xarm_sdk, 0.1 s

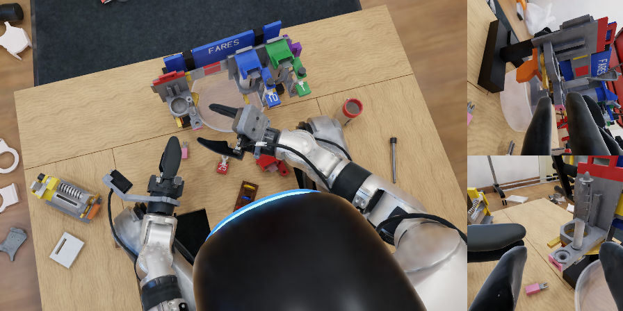R 321 -4 312, 65 74 -18, 75 -66 -4, 57. L 317 75 288, 86 -51 -4, -13 -29 95, 12. Camera 118 34 942, 21 -9 -97, -38 -92 0
right.set_servo_cartesian([321.0, -3.5, 312.3, -168.5, -79.6, 37.0])
right.set_gripper_position(574)
left.set_servo_cartesian([316.9, 74.9, 287.5, 92.2, -18.6, 58.8])
left.set_gripper_position(125)

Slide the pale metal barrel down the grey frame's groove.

right.set_servo_cartesian([289.4, -15.4, 316.6, -167.1, -81.5, 35.6])
right.set_gripper_position(599)
left.set_servo_cartesian([318.2, 81.3, 293.7, 95.1, -25.7, 56.2])
left.set_gripper_position(118)
